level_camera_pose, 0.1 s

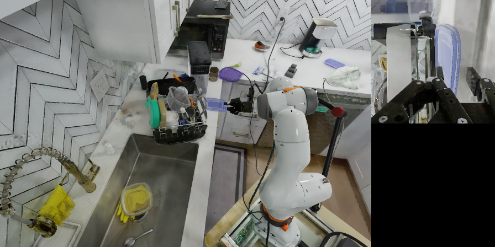R 260 871 904, -98 10 18, 10 99 -2, 36. Camera 872, 0 76 65, 100 0 0
R565718476402510518510599498036

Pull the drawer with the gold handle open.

R565717476402510518509600498036
